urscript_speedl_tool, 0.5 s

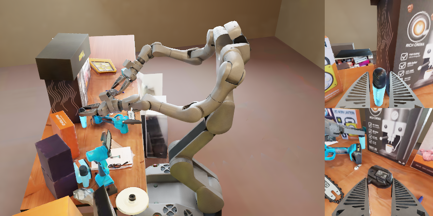R -305 1147 1887, -63 59 -51, -65 -4 76, 66. L -463 1113 1592, -94 29 18, 19 0 98, 55. Base. Camera 1228, 0 56 83, 100 0 0

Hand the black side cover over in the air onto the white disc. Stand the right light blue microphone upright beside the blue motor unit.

speedl(in_tool([0.069, -0.116, 0.018, 0.22, 0.17, -0.47]), a=5) # right
rq_move(150) # right
speedl(in_tool([0.033, 0.005, -0.080, -0.03, 0.02, 0.03]), a=5) # left
rq_move(128) # left
set_base([0.000, 0.000, 0.000])
